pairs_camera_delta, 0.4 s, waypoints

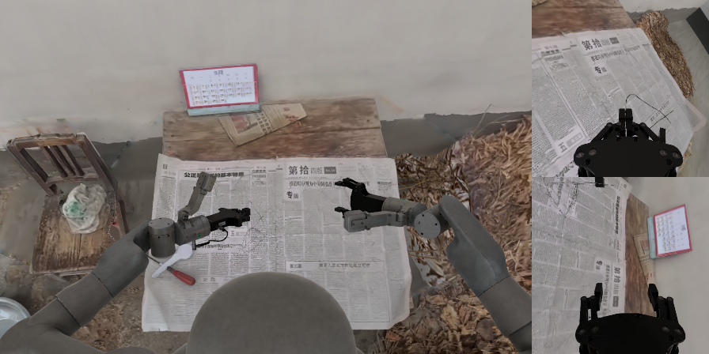R 194 51 1120, -68 -16 71, -4 -96 -27, 62. L -54 96 1199, 75 -20 63, 66 23 -72, 1. Camera 1293, -1 -44 -90

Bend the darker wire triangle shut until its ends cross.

R: position x=+21 y=-15 z=+7 rotation rx=+0.0 ry=+0.1 rz=+0.5 grip=+1 | L: position x=+0 y=+0 z=+0 grip=-1
